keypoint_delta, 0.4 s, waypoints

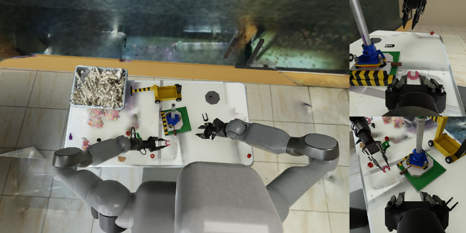R 156 1250 321, -51 84 17, 40 6 92, 44. L -36 1337 266, 85 50 15, 19 -2 -98, 35. Camera 1388, 1 95 31, 100 -1 0

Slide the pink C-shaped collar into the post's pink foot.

R448501602494480439437477459 L461448581494499547505498478
